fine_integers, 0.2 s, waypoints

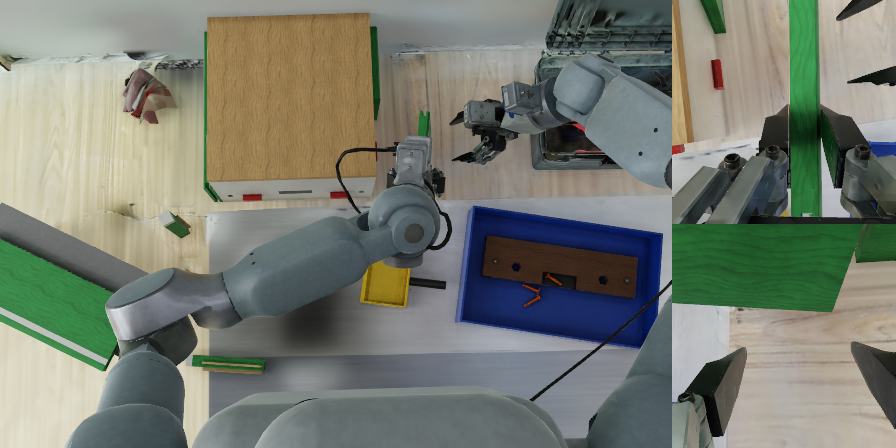R 501 -203 127, 0 53 -85, 100 0 0, 69. L 435 -126 201, 48 -20 -86, -14 -98 16, 18. Camera 133 31 1330, 18 -1 -98, -3 -100 0
50118,-20287,12748,-19073,-18998,-5517,6931,43472,-12641,20117,28553,-1409,7490,1795

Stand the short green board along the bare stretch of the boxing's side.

50147,-20199,12799,-19069,-18986,-5517,7034,44506,-11676,16117,29130,-1799,7604,0
